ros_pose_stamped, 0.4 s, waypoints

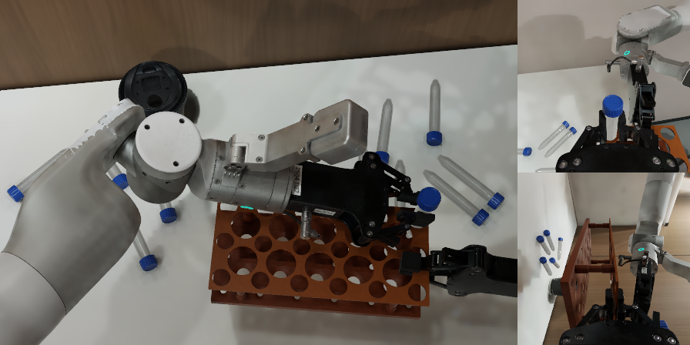R 437 -141 222, 24 97 0, -1 0 100, 4. L 482 -149 257, -17 -95 -27, -98 18 0, 13. Camera 208 35 970, 42 -4 -91, -10 -100 0
right_pose: {position: {x: 0.4371, y: -0.1406, z: 0.2220}, orientation: {x: 0.083, y: 0.701, z: 0.703, w: 0.086}}
right_gripper: {position: 0.0039}
left_pose: {position: {x: 0.4824, y: -0.1487, z: 0.2571}, orientation: {x: 0.511, y: -0.610, z: 0.388, w: 0.465}}
left_gripper: {position: 0.0131}

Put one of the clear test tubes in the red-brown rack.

right_pose: {position: {x: 0.4374, y: -0.1408, z: 0.2221}, orientation: {x: 0.082, y: 0.701, z: 0.703, w: 0.087}}
right_gripper: {position: 0.0000}
left_pose: {position: {x: 0.4831, y: -0.1482, z: 0.2478}, orientation: {x: 0.512, y: -0.615, z: 0.385, w: 0.460}}
left_gripper: {position: 0.0262}
